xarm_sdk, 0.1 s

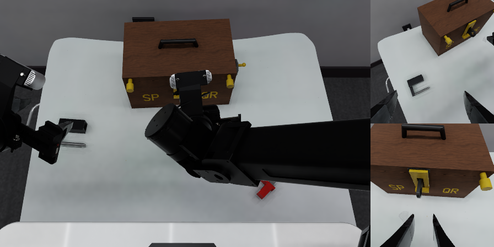R 299 -21 128, 78 5 -62, 8 -100 1, 23. L 253 221 221, 60 -37 -71, -52 -86 0, 87. Camera 5 2 691, 43 -2 -90, -5 -100 0
right.set_servo_cartesian([298.6, -21.4, 127.8, 179.3, -51.4, 4.9])
right.set_gripper_position(221)
left.set_servo_cartesian([253.3, 221.5, 220.7, 179.7, -45.0, -30.9])
left.set_gripper_position(844)

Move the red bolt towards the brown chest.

right.set_servo_cartesian([275.6, -42.9, 119.5, 177.9, -45.5, 12.3])
right.set_gripper_position(232)
left.set_servo_cartesian([253.2, 221.2, 220.7, 179.7, -45.0, -30.9])
left.set_gripper_position(850)
